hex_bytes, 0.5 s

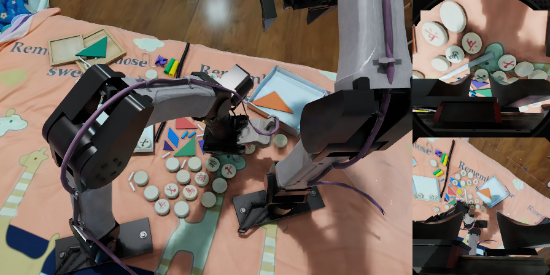R 156 397 449, -9 89 45, 98 -1 22, 87. L 40 695 319, 33 94 -6, -19 0 -98, 46. Camera 716, 0 90 44, 100 0 0

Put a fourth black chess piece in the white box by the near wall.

8008008008008008000007FD7FD7FC8048097FFFB8
